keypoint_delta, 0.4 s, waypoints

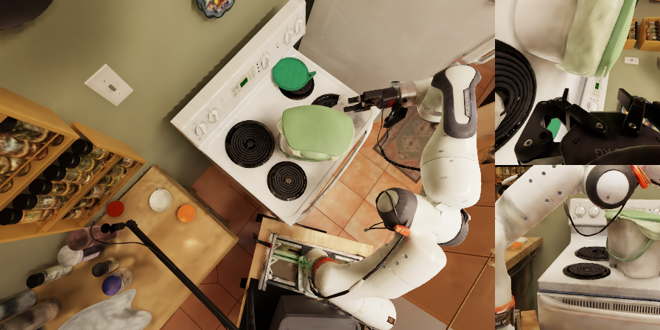R 399 703 372, -95 31 -7, -30 -95 -9, 88. Camera 897, 0 98 18, 100 0 0

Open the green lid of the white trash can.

R500494504491489502503486499
